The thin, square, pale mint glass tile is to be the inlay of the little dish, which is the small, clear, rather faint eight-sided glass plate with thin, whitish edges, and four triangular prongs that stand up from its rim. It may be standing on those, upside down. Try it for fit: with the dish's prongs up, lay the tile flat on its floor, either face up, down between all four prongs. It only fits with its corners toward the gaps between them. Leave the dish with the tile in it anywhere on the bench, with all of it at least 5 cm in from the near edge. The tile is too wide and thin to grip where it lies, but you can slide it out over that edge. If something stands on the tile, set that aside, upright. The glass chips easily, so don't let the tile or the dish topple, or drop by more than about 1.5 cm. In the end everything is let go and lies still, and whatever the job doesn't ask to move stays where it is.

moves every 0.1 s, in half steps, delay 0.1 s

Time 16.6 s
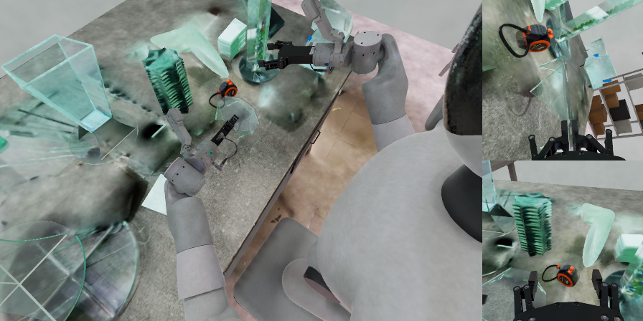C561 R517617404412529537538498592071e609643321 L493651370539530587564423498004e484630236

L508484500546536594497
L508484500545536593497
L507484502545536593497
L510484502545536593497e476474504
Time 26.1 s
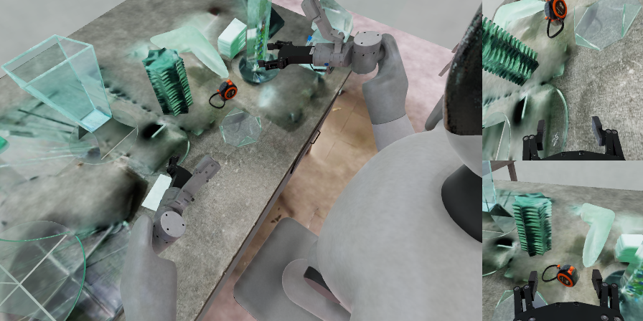C561 R517617404412529537538498592071e609643321 L458661337499547588577557471061e469611202

L473510487502470476500
L473510487501472475500
L475508488502472476505e520522492
L473508490502470476505e524526493
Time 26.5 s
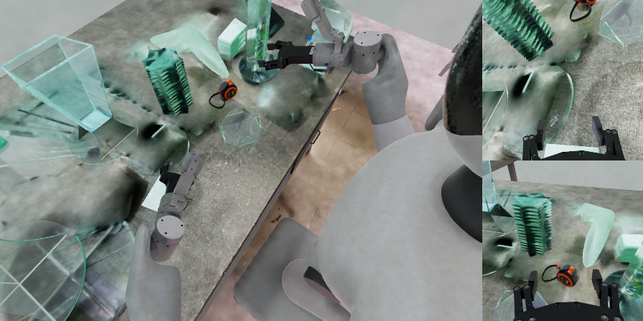C561 R517617404412529537538498592071e609643321 L451663334487547587590542491063e472614200

L478508491502470473500
L476508490503472475500
L476508490502472476500
L476508490502470476500
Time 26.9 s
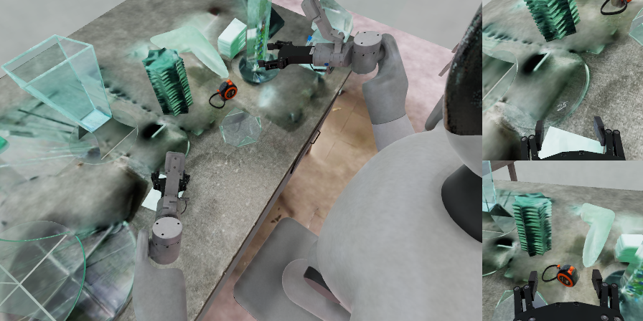C561 R517617404412529537538498592071e609643321 L446665331477549584596524512066e476618199

L489502497503484486500
L492504497502486487500
L485504495502482484500
L486504497502484484500
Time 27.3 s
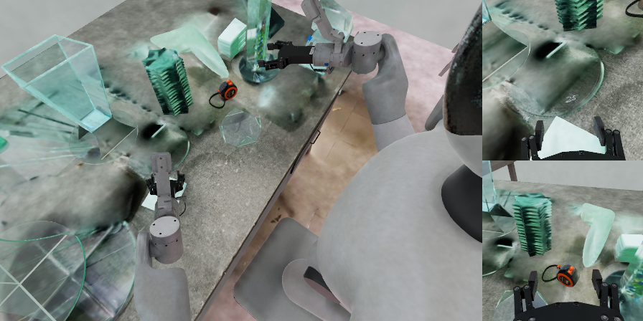C561 R517617404412529537538498592071e609643321 L442666330471551581596513526066e478621200

L493502498500490492500
L492504497502490493500
L492504497502488490500
L489504497500486489500
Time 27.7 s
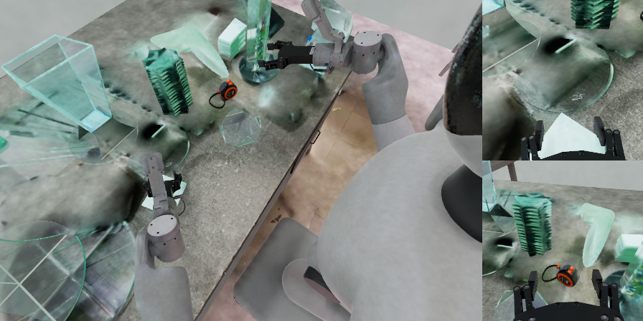C561 R517617404412529537538498592071e609643321 L440666329468553579594506534066e480623200

L487504495502486487500
L493502498503492492500
L496504498
hold
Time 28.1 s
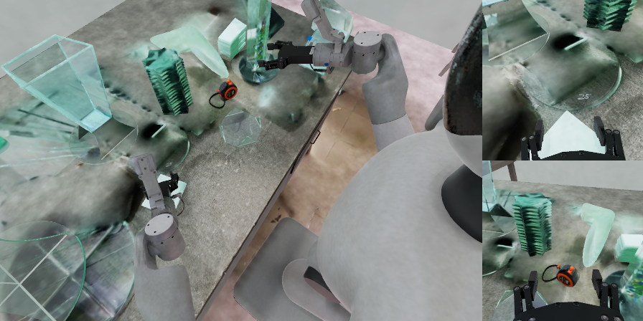C561 R517617404412529537538498592071e609643321 L438667328466554577592500540066e481624201

hold
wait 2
L494520523
L485540542
L491530534
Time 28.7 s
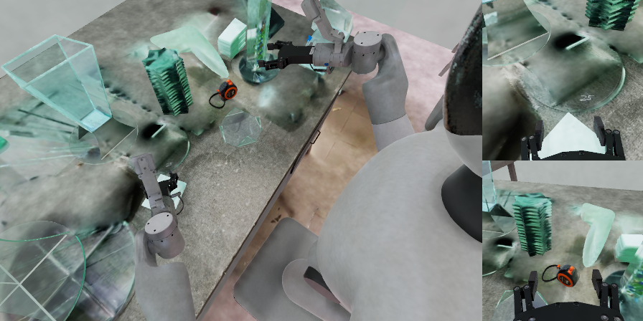C561 R517617404412529537538498592071e609643321 L437671332466554577591500540066e481625204

L497524514
L497528506
L501534499
L504530493
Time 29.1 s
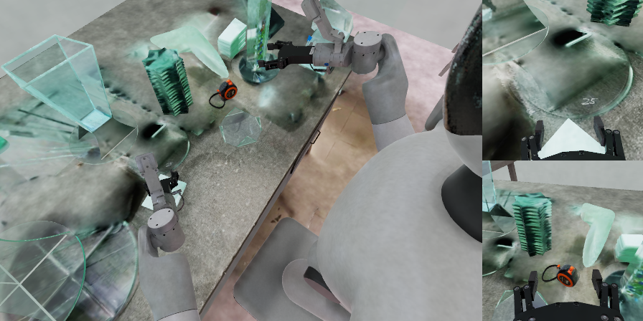C561 R517617404412529537538498592071e609643321 L436676334466554577591500540066e482627207

L515518478497498500500
L525516465
L532516455496498498500
L534514451497496497500
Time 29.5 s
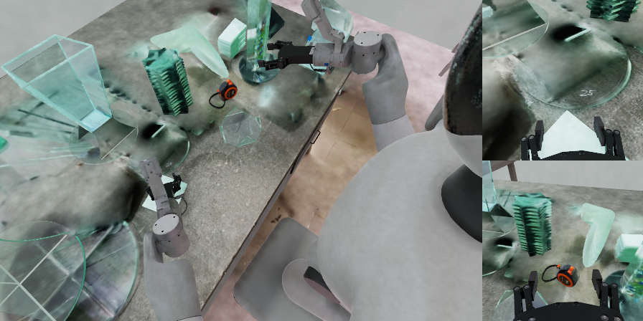C561 R517617404412529537538498592071e609643321 L439676330464553577591501542066e484627203

L541514444497496497500
L547516439496494498500
L548516437496494498500
L551516437497496497500
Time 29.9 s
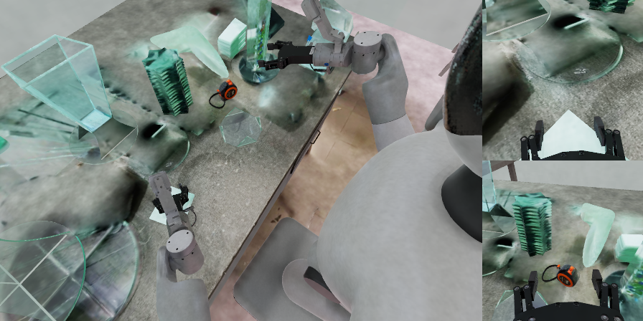C561 R517617404412529537538498592071e609643321 L446676319461552575589500546066e488625193

L549516436497496497500e534486446
L551516437496494498500e534484448
L551516437494494497500
L551516437496496496500
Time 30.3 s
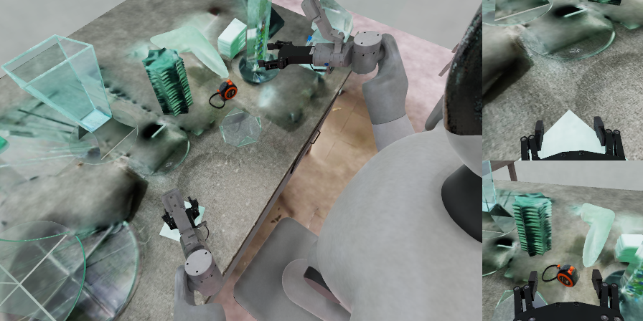C561 R517617404412529537538498592071e609643321 L455676308457552574587500550066e494621183

L549516436497496497500
L551516437496494498500
L551516437494494497500
L554514437496496496500
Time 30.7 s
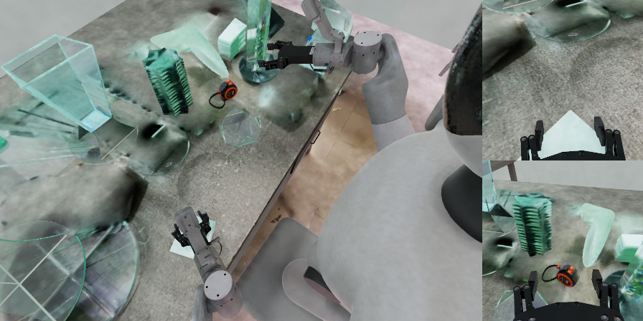C561 R517617404412529537538498592071e609643321 L463676297454552572584500554067e497615175

L549512439494496497500
L545512446494496497500
L536512460e515478478
L530512465e513482482
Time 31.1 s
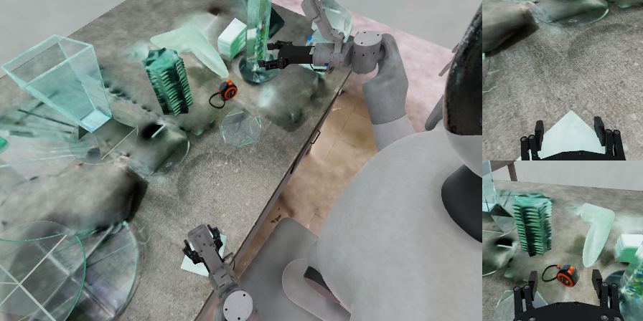C561 R517617404412529537538498592071e609643321 L470676287452553570583500556067e499609169

L525510468497498497500
L523510472
L520510478
L515510483
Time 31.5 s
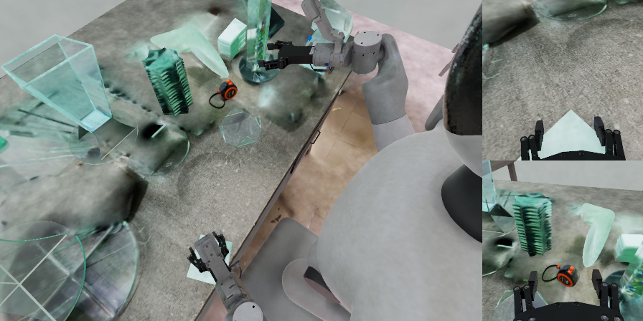C561 R517617404412529537538498592071e609643321 L473676283451553570582500557067e501606166

L513510485496498498500
L515510483
L517510483
L519510482
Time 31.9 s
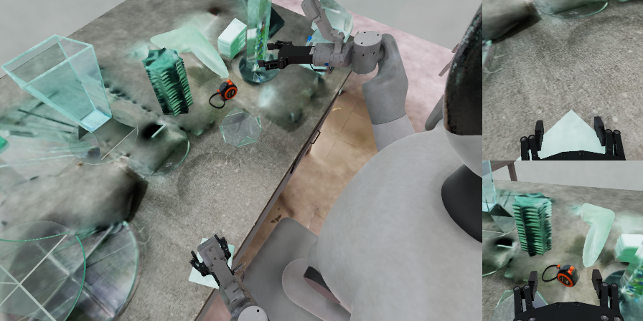C561 R517617404412529537538498592071e609643321 L475676281450553569581500558067e501604166

L514510486
L510510490
L507510493
L507510493
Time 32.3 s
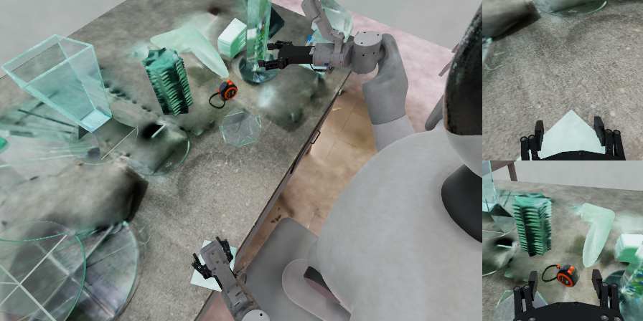C561 R517617404412529537538498592071e609643321 L476676280450553569581500558067e501603165

L507510493
L507510493
L507510493
L507510493
L507510493
L507494493499500499500
L507480493500500500500
L513460485516498502500
L519450474530496502500
L526478461527494491500
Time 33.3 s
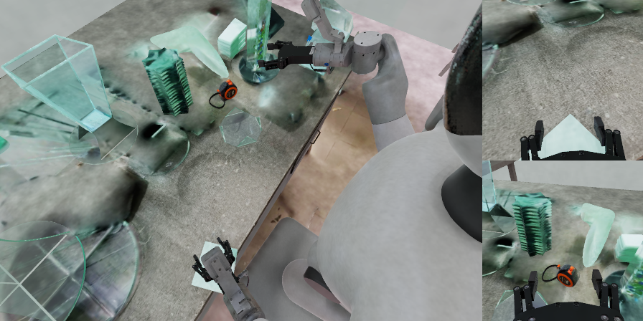C561 R517617404412529537538498592071e609643321 L478668277448544574580494560067e499598163

L525502457526492481500
L525506457526492478490
L526508455525492476490
L526508458525492476488
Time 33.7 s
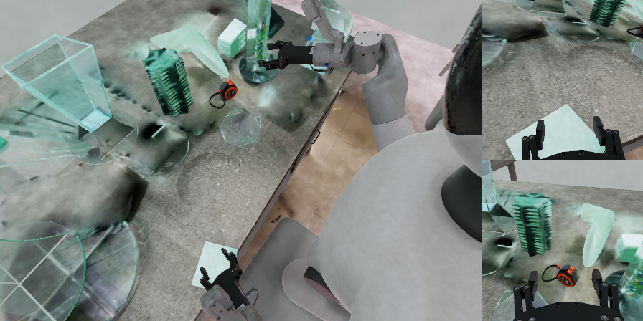C561 R517617404412529537538498592071e609643321 L483668269450535579573469561059e499592161

L525508457525492476493
L525506457525492476491
L526506458526492478494
L525504460527492477491
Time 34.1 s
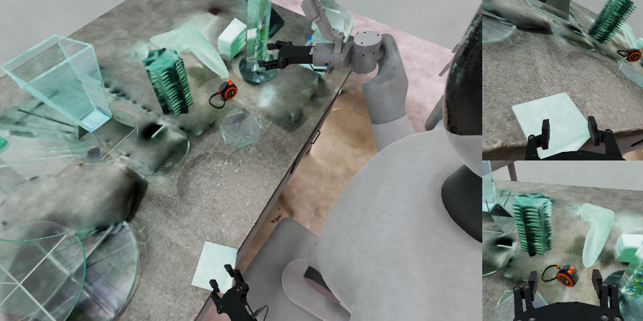C561 R517617404412529537538498592071e609643321 L487668261450527582562445556048e500591160

L525504460527490477493
L523502461526492478490e540506487
L525504462526492478493e554504481
L519506462526490478492
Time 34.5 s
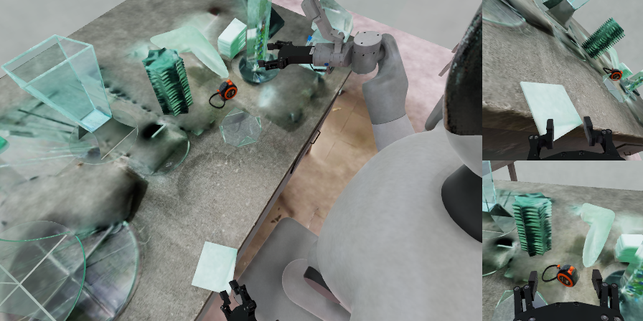C561 R517617404412529537538498592071e609643321 L492668253449519584547425546037e505592159

L519510468527492477495
L510514479526494475500
L506518486526494475500
L503518494527496477500e552524500
